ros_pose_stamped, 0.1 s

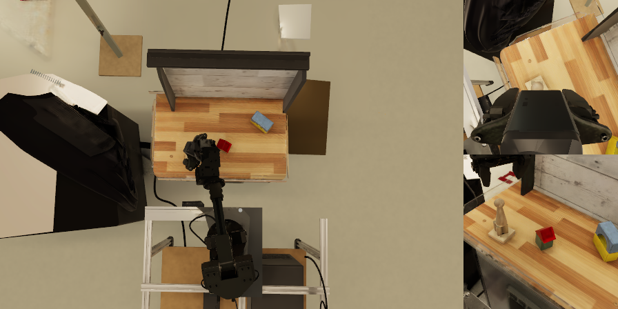R 227 91 158, 13 32 -94, 93 -38 0, 50. Camera 98 -7 1287, 11 0 -99, 2 -100 0
pose: {position: {x: 0.2273, y: 0.0913, z: 0.1585}, orientation: {x: -0.817, y: -0.549, z: -0.147, w: 0.098}}
gripper: {position: 0.0497}

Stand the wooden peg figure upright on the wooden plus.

pose: {position: {x: 0.2285, y: 0.0852, z: 0.1647}, orientation: {x: -0.813, y: -0.556, z: -0.145, w: 0.090}}
gripper: {position: 0.0506}
